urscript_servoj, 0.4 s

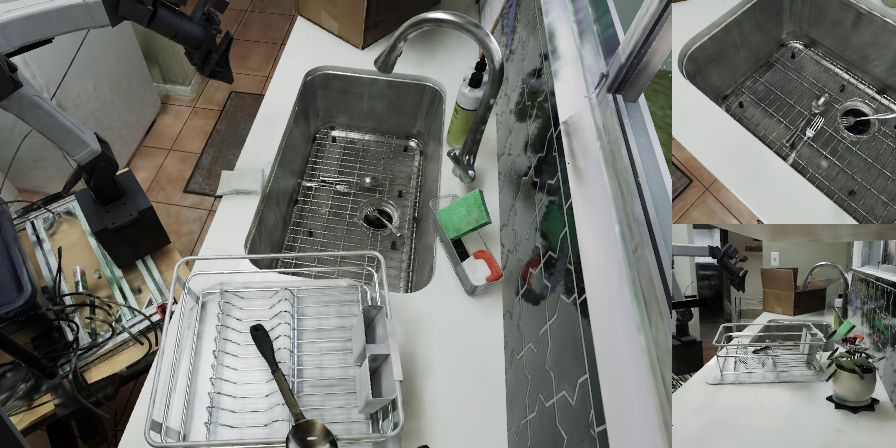R joints -4 72 71 -43 1 1, 326 -23 475, 71 -7 -70, -9 -100 0, 57. Camera 36 -862 1093, 34 48 -81, 82 -57 0
servoj([-0.0641, 1.2505, 1.2327, -0.7566, 0.0186, 0.0192])
rq_move(58)

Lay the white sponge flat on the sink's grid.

servoj([-0.1916, 1.3423, 1.1414, -0.8174, 0.0060, 0.0668])
rq_move(57)
